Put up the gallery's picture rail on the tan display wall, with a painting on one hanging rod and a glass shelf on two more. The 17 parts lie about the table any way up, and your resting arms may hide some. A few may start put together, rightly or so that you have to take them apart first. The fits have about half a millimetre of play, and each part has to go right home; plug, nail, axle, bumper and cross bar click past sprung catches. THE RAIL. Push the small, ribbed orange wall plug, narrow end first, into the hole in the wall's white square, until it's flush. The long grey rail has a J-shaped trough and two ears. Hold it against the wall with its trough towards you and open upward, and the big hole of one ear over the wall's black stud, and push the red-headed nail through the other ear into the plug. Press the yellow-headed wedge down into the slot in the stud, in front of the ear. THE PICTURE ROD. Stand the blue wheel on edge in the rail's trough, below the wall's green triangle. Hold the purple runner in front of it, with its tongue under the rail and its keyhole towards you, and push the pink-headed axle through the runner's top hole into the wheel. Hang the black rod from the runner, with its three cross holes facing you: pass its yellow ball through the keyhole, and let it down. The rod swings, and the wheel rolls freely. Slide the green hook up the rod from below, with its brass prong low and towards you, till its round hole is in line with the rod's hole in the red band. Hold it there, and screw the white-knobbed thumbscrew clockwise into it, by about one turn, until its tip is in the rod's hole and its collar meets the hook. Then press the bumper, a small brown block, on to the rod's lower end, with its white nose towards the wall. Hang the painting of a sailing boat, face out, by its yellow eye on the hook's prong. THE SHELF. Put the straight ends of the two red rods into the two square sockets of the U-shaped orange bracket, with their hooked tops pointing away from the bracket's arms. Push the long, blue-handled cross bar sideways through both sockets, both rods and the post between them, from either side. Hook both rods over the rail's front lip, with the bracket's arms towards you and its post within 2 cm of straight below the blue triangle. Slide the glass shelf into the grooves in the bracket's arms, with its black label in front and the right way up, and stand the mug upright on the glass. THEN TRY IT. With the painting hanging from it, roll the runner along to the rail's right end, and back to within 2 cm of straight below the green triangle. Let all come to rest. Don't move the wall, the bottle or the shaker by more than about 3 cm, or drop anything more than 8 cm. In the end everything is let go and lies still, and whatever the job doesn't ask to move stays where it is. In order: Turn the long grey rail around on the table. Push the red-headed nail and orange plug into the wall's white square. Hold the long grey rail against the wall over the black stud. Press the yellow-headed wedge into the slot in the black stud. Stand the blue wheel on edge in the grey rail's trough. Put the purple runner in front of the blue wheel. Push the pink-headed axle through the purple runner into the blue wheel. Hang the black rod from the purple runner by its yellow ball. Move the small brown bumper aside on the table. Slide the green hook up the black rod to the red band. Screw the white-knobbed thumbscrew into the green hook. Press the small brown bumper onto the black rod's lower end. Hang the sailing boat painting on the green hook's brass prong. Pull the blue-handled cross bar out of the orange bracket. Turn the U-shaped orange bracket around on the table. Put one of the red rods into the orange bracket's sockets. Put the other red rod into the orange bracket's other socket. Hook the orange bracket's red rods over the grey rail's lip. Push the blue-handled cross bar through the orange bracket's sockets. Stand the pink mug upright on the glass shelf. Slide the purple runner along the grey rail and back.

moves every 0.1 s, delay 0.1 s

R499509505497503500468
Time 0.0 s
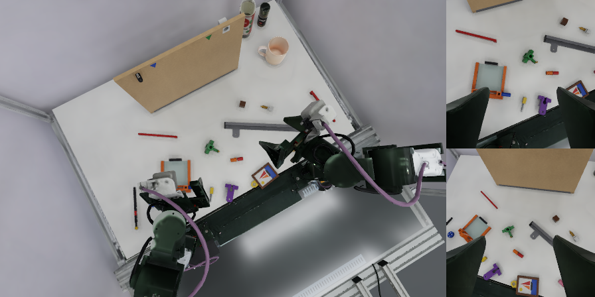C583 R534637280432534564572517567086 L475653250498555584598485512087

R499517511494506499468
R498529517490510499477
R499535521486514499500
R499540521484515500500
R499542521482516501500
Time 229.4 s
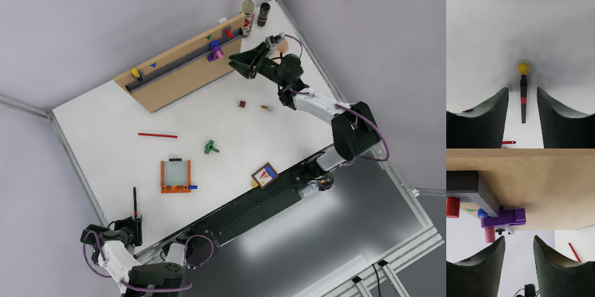C583 R510679349416498554498600499035 L414738207499600498400499491036

L500500500501500499465
L500500500500500500477
L501500500500501499493
L501500500500501500493
L501500499500500500493
L501490500
L501480499
L501470499
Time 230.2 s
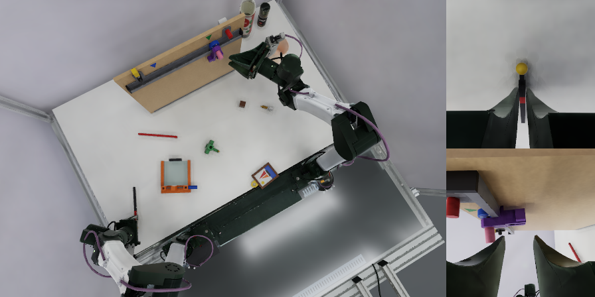C583 R510679349416498554498600499035 L413738208499600498400499491008

L498461500
L494466501
L497477500
L500488499
L499491499
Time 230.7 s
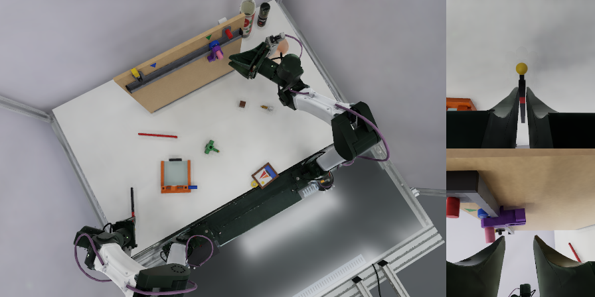C583 R510679349416498554498600499035 L414730207501600498400500491008

L496491500
L495491500
L494491501
L494492501
L496495500
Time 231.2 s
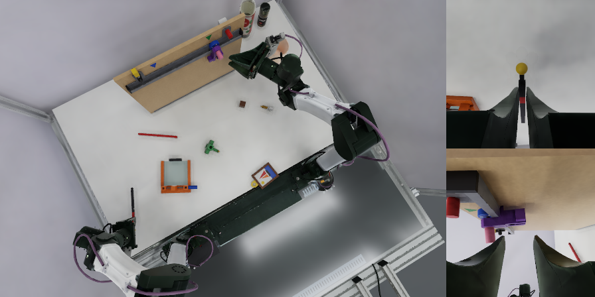C583 R510679349416498554498600499035 L413728208499600498400499491008

hold
hold
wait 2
R496498491504499498500 L497497506500506501493
R492497482508497497500 L495494513500512503493
R488495471513495494500 L493491522501519505493
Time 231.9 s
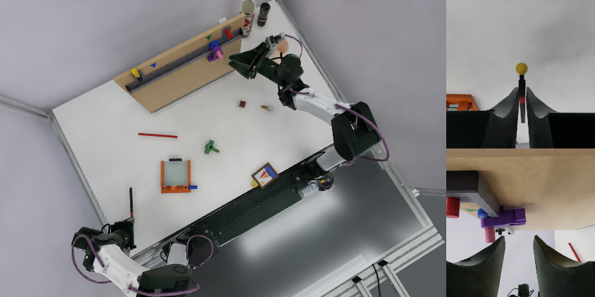C583 R510679349416498554498600500035 L412727208497600499400497494008

R486492460518494493500 L493490528501523506493
R485487451522493492500 L493491531501526506493
R486482448526493493500 L493491532500526507493
R492483463521496495500 L495495523500520505493
R494486464522496495500 L496495524500520505493
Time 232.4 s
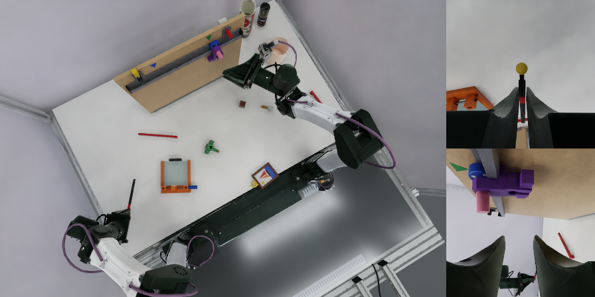C583 R504678336411497545505598517035 L411722217491600502402490519008

R495489463523496494500 L494494525500521506493
R494491455526495494500 L493491532500525508493
R493488449528494494500 L494489536500527509493
R495487450530495495500 L495489536500527510493
R498488452530496495500 L496489536500527510493
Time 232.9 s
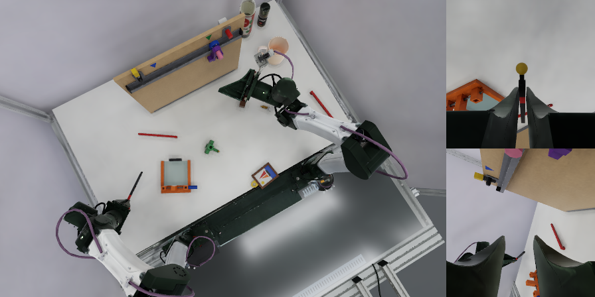C583 R501676319407493535509590543035 L411717229484599507414483548008

R501490454530496496500 L497490536500527511493
R502491455530496496500 L497489536500527511493
R502492459529497497500 L498489536500527512493
R501493461528497498500 L498488537500527512493
R498494469524498498500 L500488538501527513493
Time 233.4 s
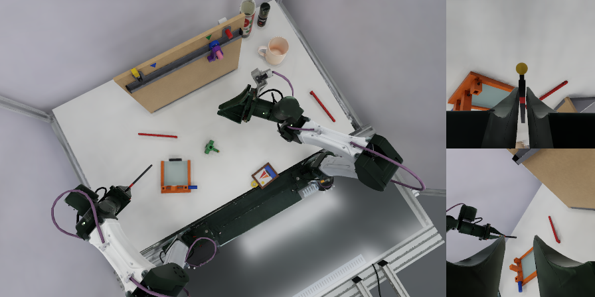C583 R500673302404487524508571570035 L413711241479596515436474573008

R497496475521499499500 L501488539501526513493
R494496485515500499500 L502487539501526513493
R492497490512501500500 L503486540501526513493
R495497495508502500500 L505486540502526514493
R497496498506502501500 L507486540502526514493
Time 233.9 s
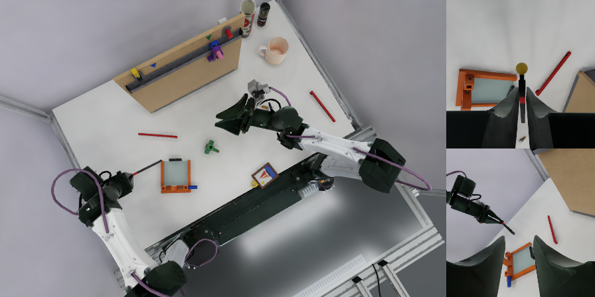C583 R498672295403486518507559580035 L417706252475594524463468587008

R498496499504502501500 L509485540502526515493
R498496499503501501500 L509484541503526515493
R498497499 L510483541504526515493
R498496499 L512483541504525515493
R498497499 L514483541504525515493
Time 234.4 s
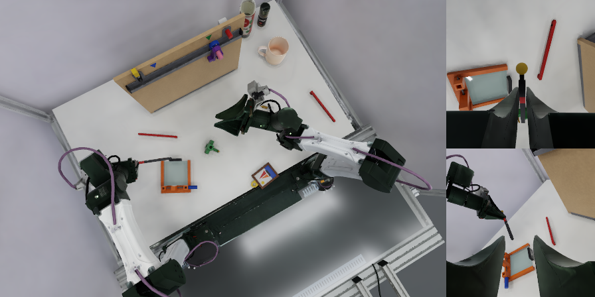C583 R497672295403485519507557582035 L425699265474590536500463593008

R499497499 L516482542505525515493
R499497499 L518482542505525515493
R500497500 L519481542506525516493
R500497500 L522480542506525516493
R500498500 L524480541507525516493
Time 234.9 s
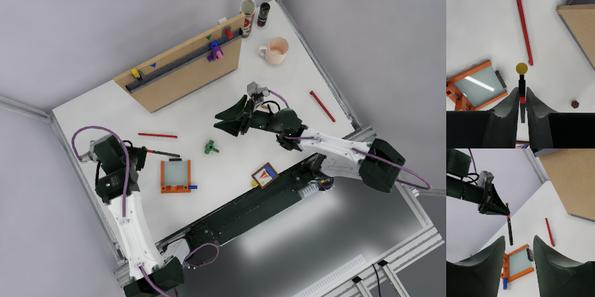C583 R497672295403485519507556583035 L435692277476585547535462586008

R500498500 L525479540508525516493
L526478540508524516493
L528477539509524516493
L530476540510524516493
L520483531508517512493
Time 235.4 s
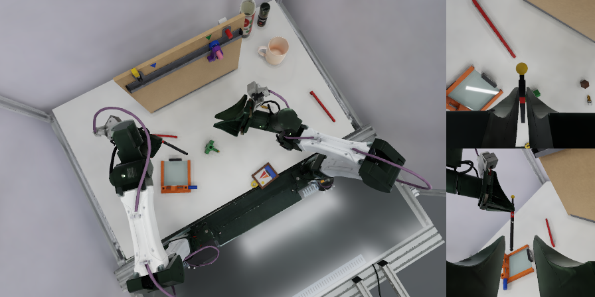C583 R497671295403484519507556583035 L448685286482579558565465568008

L521482530509516512493
L524481531509517513493
L520483529509514511493
L527480531510516511493
L529479531511517512493
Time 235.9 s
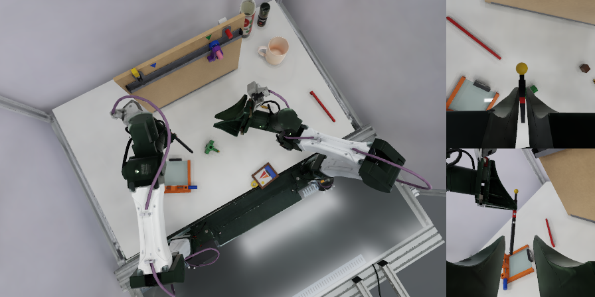C583 R497671295403484519507556583035 L457681291487575564580470552008

L523481528510514510493
L529478529511516511493
L532477528512517511493
L527480526511514509493
L532478526512515510493
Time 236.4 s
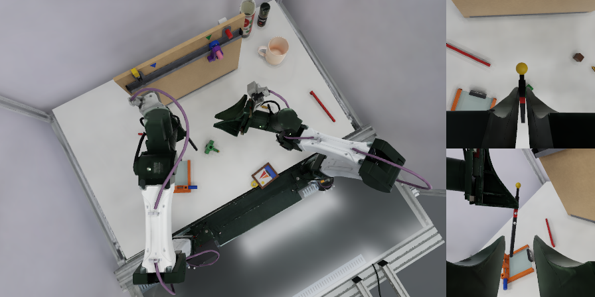C583 R497671295403484519507556583035 L468675296494570571592476531008

L535476526513516510493
L530478525512514509493
L532477524513514509493
L529478523513513508493
L529478522513512508493
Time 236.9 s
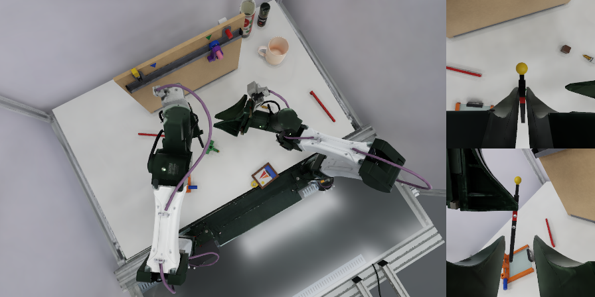C583 R497671295403484519507556583035 L479669298502565576598484512008

L526480521512510506493
L524481520511508505493
L519483519511506504493
L517484519510505504493
L516485517510505503493
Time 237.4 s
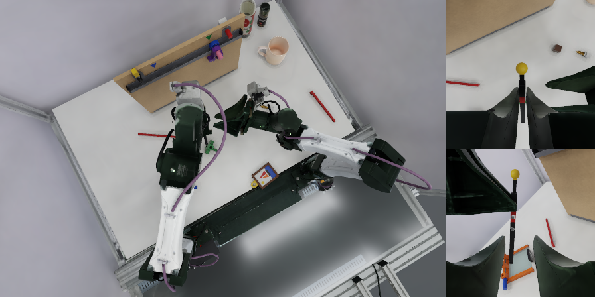C583 R497671295403484519507556583035 L486666299507562578599489500008

L515485518510504503493
L515486517510504502493
L515485517510504502493
L515485517510503502493
L512485517509502501493
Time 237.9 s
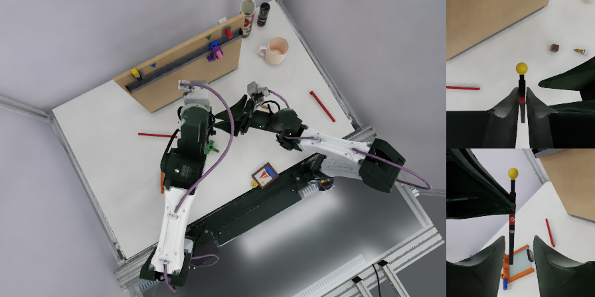C583 R497671295403484519507556583035 L489665300509561579600492495008

L510487517509501500493
L508489517508500500493
L507491516508500500493
L507491516508500500493
L507491516508500499493
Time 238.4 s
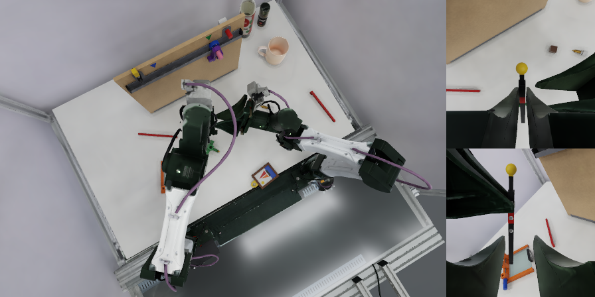C583 R497671295403484519507556583035 L490663300509560580600493494008

L507492514507500499493
L505493512506500499493
L503494508504500499493
L501495505
L500497502
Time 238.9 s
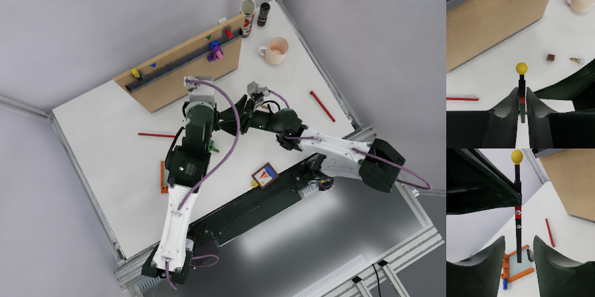C583 R497671295403484519507556583035 L492662304510555583599493493008

hold
hold
hold
hold
hold
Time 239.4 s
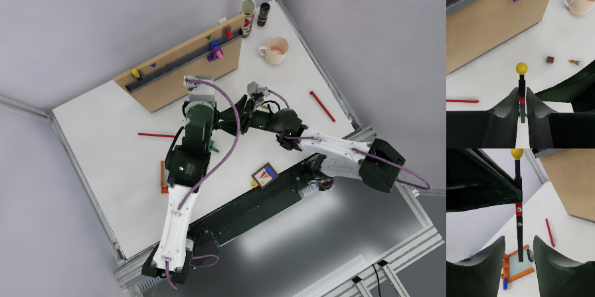C583 R497671295403484519507556583035 L492661304510554584599493493008

L500502498
L501502498
L501502498
R498499501 L500502498
R496499501 L500502499
R494498502 L500502499
R492499502 L500502499
R490501502 L500502499
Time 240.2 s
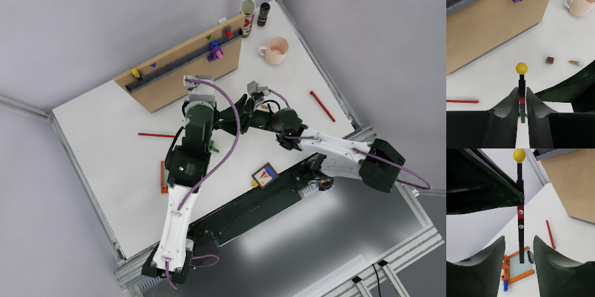C583 R497670295403483519507555583035 L492661304510554584599493493008

R489505503500500498500 L500502498
R488507503 L501502499
R488507503 L500502499
R488506502
R488506502
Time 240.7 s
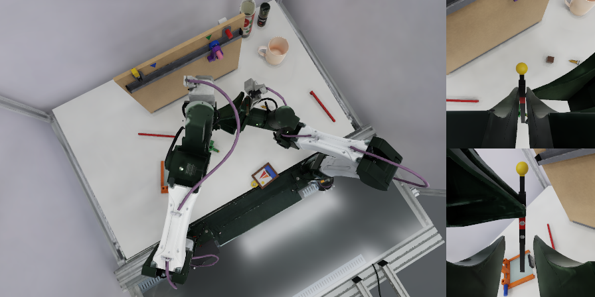C583 R494668296403482518506555583035 L492661304510554583599493493008

R489506503
R489508504500502497500
R491509504500502497500
R493511503500502497500
R495511503500501497500
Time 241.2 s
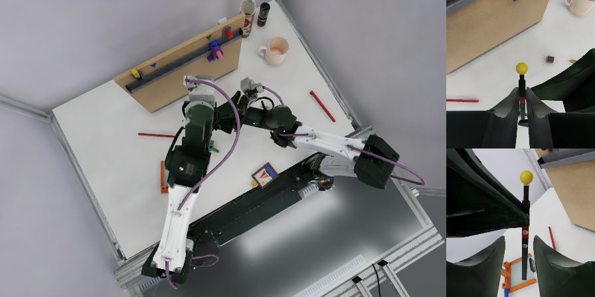C583 R491667296403481518505555584035 L492661304510554583599493493008

R496511503500501497500
R496510503500501497500
R496510502500501497500
R496509502500501497500
R497506501
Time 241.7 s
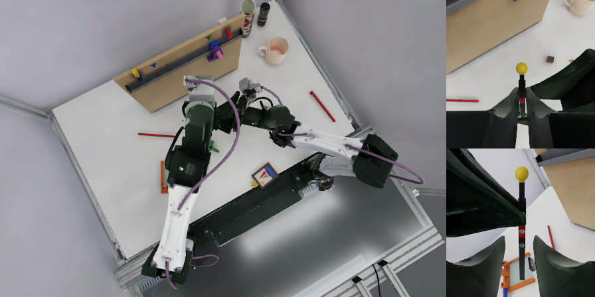C583 R491669297403483518506555583035 L492661304510554583599493493008

R499503500
R500501500
hold
hold
hold
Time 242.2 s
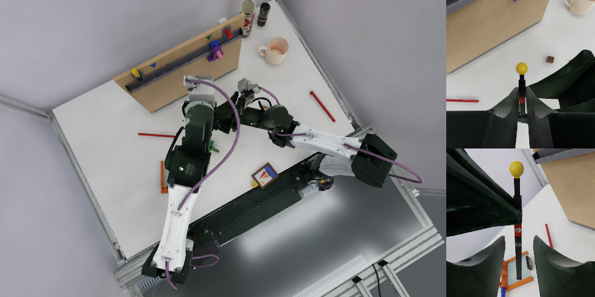C583 R490670297403484519507555583035 L492661304510554583599493493008

hold
hold
hold
R500498500
hold
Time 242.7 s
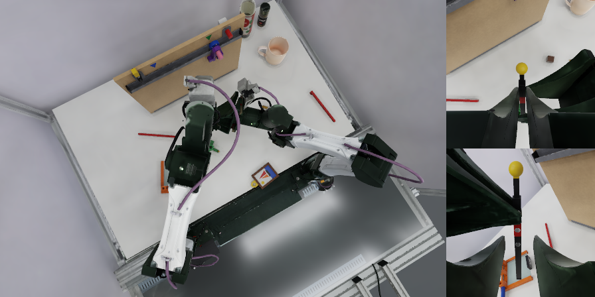C583 R490670297403485519508555583035 L492662304510555583599493493008

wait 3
R500499500500500500466
R500499500500500500466
R500499500500500500478
R500500500500500500493
R500500500500500500493
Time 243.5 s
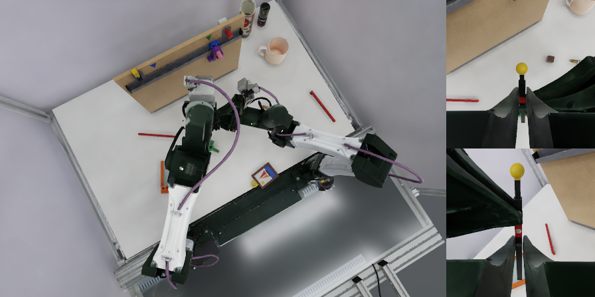C583 R490670297403485519507555583008 L492662304510555583599493493008

R500500500500500500493
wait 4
L500499500500500500525
L500499500500500500525
L500499500500500500523
hold
hold
hold
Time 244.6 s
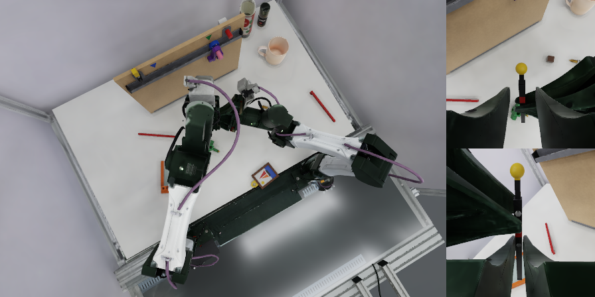C583 R490670297403485519508555583008 L492662304510555583600493493032

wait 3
L499493489
L498486479
L497479469
L496472462
L498476469
L498485480
L498496491
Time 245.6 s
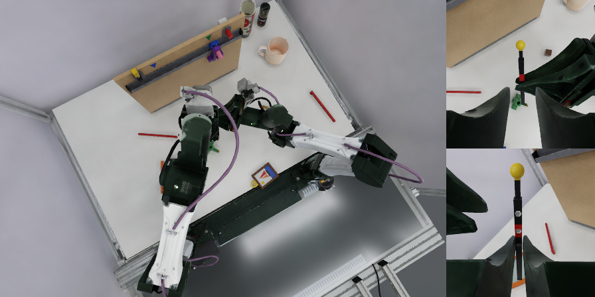C583 R490670297403485519508555583008 L491654295511554584599493492032

L499502496
L499501498
hold
hold
hold
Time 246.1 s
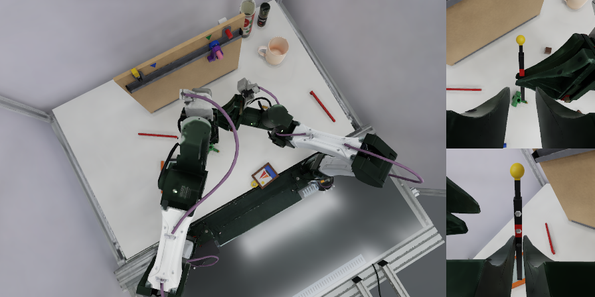C583 R490670297403485519508555583008 L491655294511555583599493492032

hold
hold
R499501508503504501493
R498504515506508501493
R496508525509513501493
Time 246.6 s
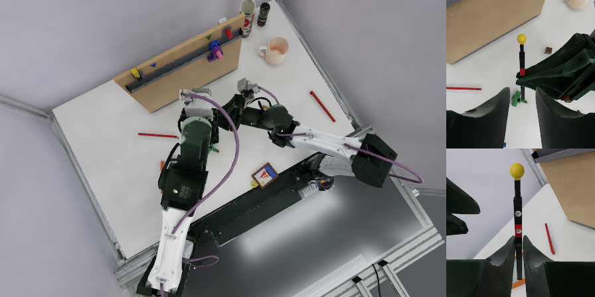C583 R490669298403484520509554584008 L491655294510555583599493493032

R495513533511516500493
R495517539513519499493
R497516542515522498493
R501514545516524499493
R504511546517525499493
